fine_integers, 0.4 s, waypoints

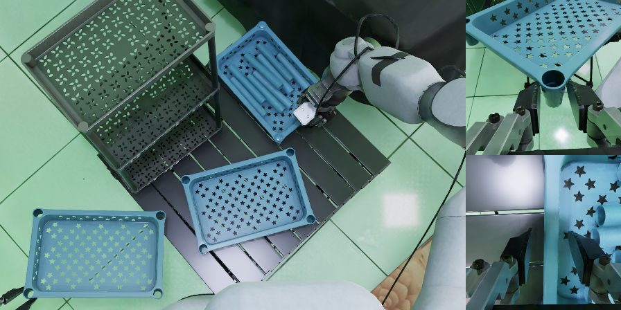R 510 -130 29, -6 22 -97, 77 63 10, 37. L 94 458 191, 53 -55 -64, -71 -70 1, 24. Camera 103 47 1340, 24 0 -97, -1 -100 0
50991,-13022,2893,-12641,-27002,-2635,3707,9393,45825,19053,23811,-9900,11067,2423

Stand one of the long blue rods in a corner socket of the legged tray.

51894,-12614,6193,-12633,-26980,-2645,3776,9405,45823,19043,23807,-9892,11097,0
